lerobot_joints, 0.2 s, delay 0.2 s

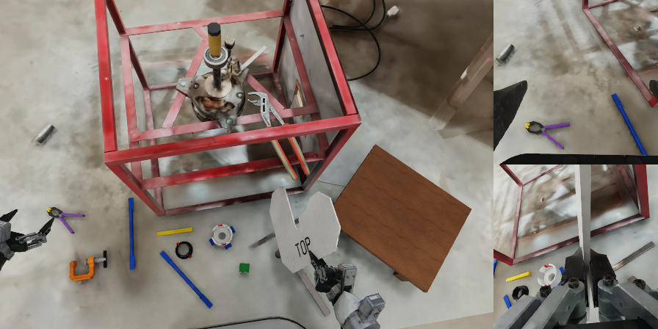R joints -158 46 51 139 57 14 5, 214 -261 339, 80 21 -56, -1 -93 -37, 4. L joints 101 -45 -71 -105 -33 29 42, 420 469 367, 76 -28 -58, -34 -94 0, 101. Camera 170 -26 1297, 32 -9 -94, -14 -99 5
{"right_j1.pos": -157.7, "right_j2.pos": 45.6, "right_j3.pos": 50.8, "right_j4.pos": 139.2, "right_j5.pos": 57.4, "right_j6.pos": 14.1, "right_j7.pos": 5.4, "right_grip.pos": 4, "left_j1.pos": 101.3, "left_j2.pos": -44.8, "left_j3.pos": -71.2, "left_j4.pos": -104.6, "left_j5.pos": -32.8, "left_j6.pos": 29.4, "left_j7.pos": 41.7, "left_grip.pos": 100}

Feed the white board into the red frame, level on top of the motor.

{"right_j1.pos": -158.1, "right_j2.pos": 47.0, "right_j3.pos": 55.3, "right_j4.pos": 134.6, "right_j5.pos": 77.1, "right_j6.pos": 7.9, "right_j7.pos": -23.0, "right_grip.pos": 0, "left_j1.pos": 101.3, "left_j2.pos": -44.8, "left_j3.pos": -71.2, "left_j4.pos": -104.6, "left_j5.pos": -32.8, "left_j6.pos": 29.4, "left_j7.pos": 41.7, "left_grip.pos": 100}
